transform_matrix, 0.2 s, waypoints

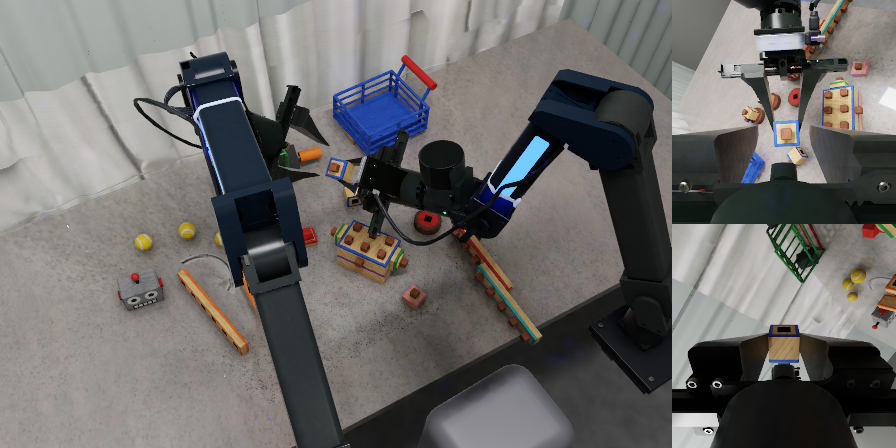R 438 -20 203, 85 48 -23, -52 65 -55, 31. L 433 39 278, -21 -73 -65, -48 65 -59, 46. Camera -169 354 1037, 51 -29 -81, -51 -86 -1
right matrix: 0.116 -0.522 0.845 0.438 -0.590 0.648 0.481 -0.020 -0.799 -0.555 -0.233 0.203; gripper: 0.031
left matrix: -0.855 -0.475 -0.208 0.433 -0.184 0.653 -0.735 0.039 0.485 -0.590 -0.645 0.278; gripper: 0.046

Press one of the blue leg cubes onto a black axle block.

right matrix: 0.184 -0.499 0.847 0.431 -0.563 0.653 0.507 -0.016 -0.806 -0.570 -0.161 0.221; gripper: 0.000
left matrix: -0.859 -0.470 -0.203 0.434 -0.188 0.658 -0.730 0.036 0.477 -0.589 -0.653 0.274; gripper: 0.047
